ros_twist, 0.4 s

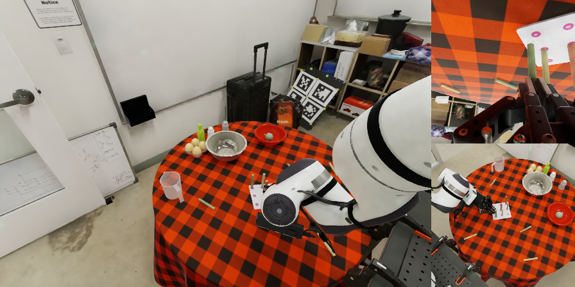R 506 19 85, 29 -65 -70, 91 42 -1, 8. Camera 304 512 709, 59 -52 -62, -69 -73 -4

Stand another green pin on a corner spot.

twist: {linear: {x: -0.001, y: -0.001, z: 0.000}, angular: {x: 0.00, y: 0.00, z: 0.00}}
gripper: {position: 0.000}
